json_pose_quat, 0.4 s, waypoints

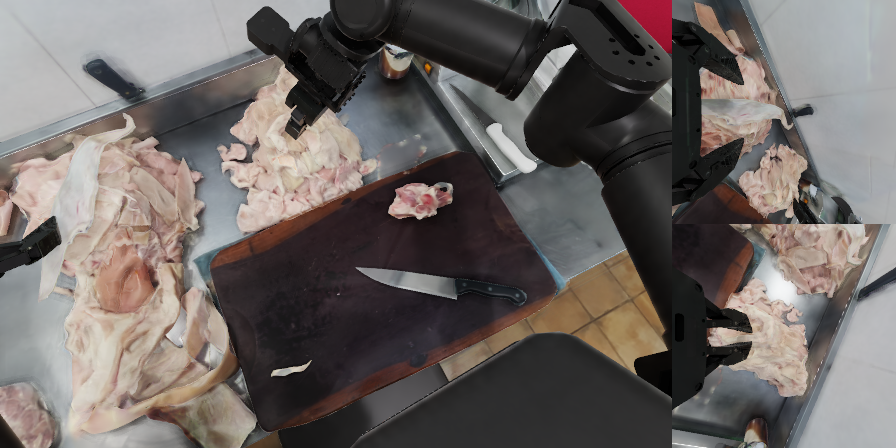R 600 -82 162, 31 12 -94, 44 -90 3, 16. L 601 378 216, 68 -42 -60, -54 -84 -2, 95. Camera 173 46 807, 32 -15 -94, -42 -91 0
{"right": {"position": [0.600, -0.082, 0.162], "rotation": [0.023, -0.959, -0.228, -0.167], "gripper": 0.016}, "left": {"position": [0.601, 0.378, 0.216], "rotation": [0.118, 0.856, -0.253, 0.434], "gripper": 0.095}}

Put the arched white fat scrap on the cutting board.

{"right": {"position": [0.593, -0.085, 0.181], "rotation": [0.022, -0.958, -0.227, -0.172], "gripper": 0.000}, "left": {"rotation": [0.118, 0.857, -0.253, 0.434]}}
